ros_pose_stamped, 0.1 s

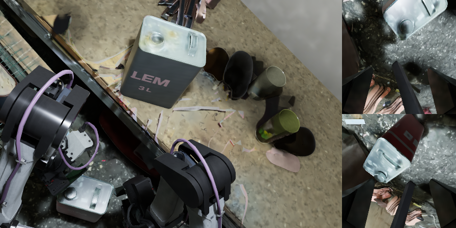R 175 -73 -173, 37 0 -93, -76 -57 -30, 87. L 199 141 -133, 19 -43 -88, -65 -73 22, 87. Camera -70 177 870, 47 -27 -84, 17 -90 39
right_pose: {position: {x: 0.1751, y: -0.0725, z: -0.1725}, orientation: {x: -0.870, y: 0.456, z: -0.166, w: 0.088}}
right_gripper: {position: 0.0870}
left_pose: {position: {x: 0.1986, y: 0.1411, z: -0.1334}, orientation: {x: 0.915, y: -0.323, z: 0.165, w: 0.179}}
left_gripper: {position: 0.0870}

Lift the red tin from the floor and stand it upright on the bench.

right_pose: {position: {x: 0.2047, y: -0.0572, z: -0.2099}, orientation: {x: -0.833, y: 0.504, z: -0.180, w: 0.142}}
left_pose: {position: {x: 0.2006, y: 0.1243, z: -0.1709}, orientation: {x: 0.883, y: -0.370, z: 0.201, w: 0.207}}
